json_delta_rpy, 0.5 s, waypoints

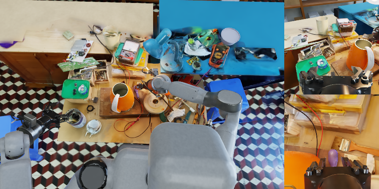R 540 110 68, 23 47 -85, 29 -87 -41, 40. L 295 453 325, 75 -30 -60, -37 -93 0, 88. Camera 16 59 1258, 37 1 -93, 8 -100 2

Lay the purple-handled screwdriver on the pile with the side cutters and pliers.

{"right": {"position": {"x": 6.7, "y": 10.9, "z": -21.3}, "rotation": {"roll": 0.0, "pitch": 0.0, "yaw": -0.4}, "grip": 0.42}}
